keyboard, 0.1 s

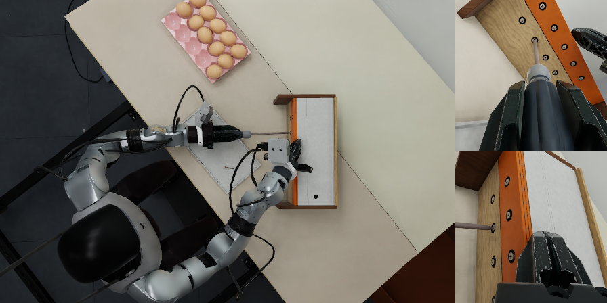R 183 1091 63, 46 50 73, 82 -56 -13, 0. L 23 1150 93, 100 5 4, 6 -84 -54, 26. Camera 1221, 0 100 4, 100 0 0

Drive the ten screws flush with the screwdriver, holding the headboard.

L> d1 i7 e1 x26
